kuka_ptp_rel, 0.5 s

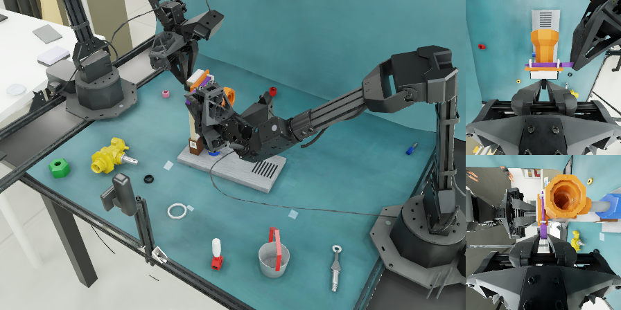R joints 25 16 23 60 -56 49, -74 64 220, 38 92 -4, 0 -4 -100, 15. L joints -5 -11 14 4 76 -14, -18 129 227, 4 -19 -98, -99 -14 -2, 9. Camera -682 -439 796, 61 40 -69, 55 -84 0

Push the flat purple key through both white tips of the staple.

R: PTP_REL {A1 0.34, A2 0.09, A3 -0.23, A4 0.16, A5 -0.03, A6 -0.31}
R: GRIP(30.8)
L: PTP_REL {A1 -0.18, A2 -0.14, A3 0.17, A4 0.30, A5 0.00, A6 -0.17}
L: GRIP(24.5)
